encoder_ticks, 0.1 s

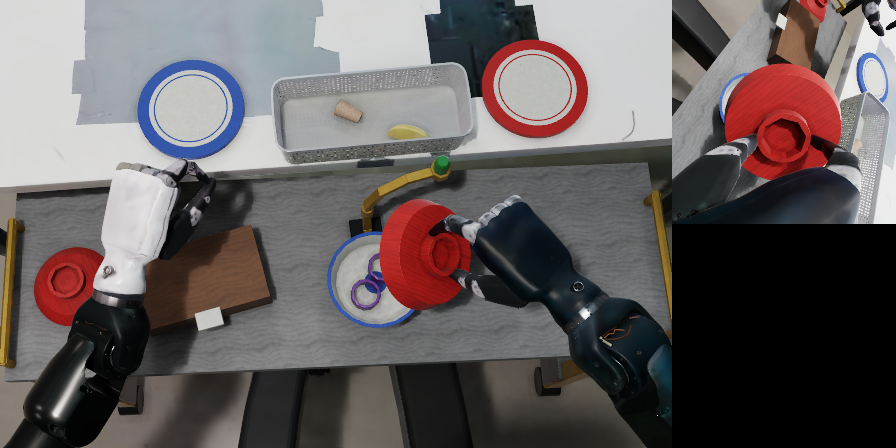R joints -19 -39 28 -20 -33 3 14, 398 -110 106, 21 63 -74, 73 40 55, 47, tips -3 84 170, -4 152 178, -13 98 123, -34 102 116, -48 104 110. L joints -23 34 -34 3 29 3 28, 483 156 103, 45 -65 -61, 74 -12 67, 14, tips 3 125 131, 0 168 137, 10 127 91, 27 127 89, 49 130 87. Camera 172 20 1004, 28 -1 -96, -4 -100 0
1828,1603,2370,1824,1675,2083,2205,47,-3,84,170,-4,152,178,-13,98,123,-34,102,116,-48,104,110,1785,2437,1664,2083,2380,2082,2365,14,3,125,131,0,168,137,10,127,91,27,127,89,49,130,87

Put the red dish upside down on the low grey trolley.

1838,1528,2396,1802,1588,2146,2283,0,-3,84,170,-4,152,178,-13,98,123,-34,102,116,-48,104,110,1681,2465,1620,2124,2432,2173,2227,10,3,125,131,0,167,137,10,127,91,27,127,89,49,130,87
